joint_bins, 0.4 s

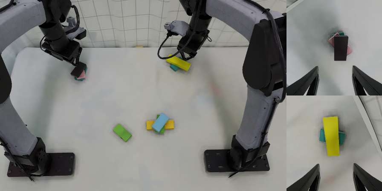R joints 19 116 96 -68 0 -37, 373 -185 97, 2 0 -100, 82 -57 2, 55. L joints -11 107 83 -65 -1 16, 344 246 100, 2 1 -100, -45 -89 -2, 56. Camera -89 2 716, 43 -2 -90, -2 -100 1

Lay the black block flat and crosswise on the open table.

131 139 129 132 127 127 144 126 132 124 135 129 127 144
